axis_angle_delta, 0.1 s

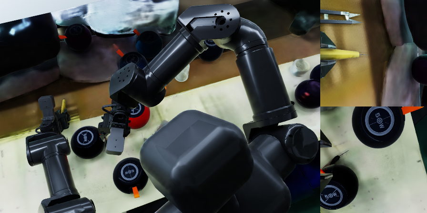R 397 30 160, 10 27 -96, 63 73 27, 42. L 693 109 18, 67 -42 -62, -53 -85 0, 17. Camera 5 133 1020, 38 -32 -87, -64 -77 0

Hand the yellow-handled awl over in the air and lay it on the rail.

right position: -0.1 0.8 -2.2; rotation: -0.52 -0.23 0.83 15.8; gripper: 4.2
left position: 0.0 0.0 0.0; gripper: 0.0
